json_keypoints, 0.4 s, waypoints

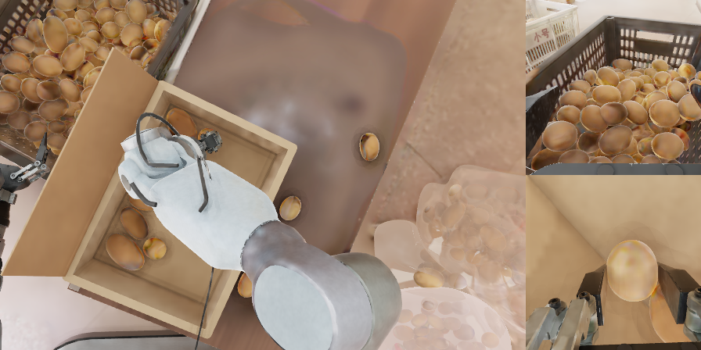R 527 -155 45, 24 -27 -93, -36 87 -34, 41. L 543 207 103, 95 -16 -27, -16 -99 0, 101. Camera 437 -155 1000, 2 -12 -99, 0 -99 12
{"right": {"points": [497.8, -122.8, 157.3, 538.2, -181.2, 55.8, 516.0, -128.3, 34.9]}, "left": {"points": [429.0, 226.5, 135.5, 532.8, 147.5, 102.9, 552.8, 267.2, 102.4]}}

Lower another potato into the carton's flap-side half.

{"right": {"points": [501.2, -121.3, 145.3, 539.9, -173.9, 41.8, 522.4, -132.2, 25.2]}}
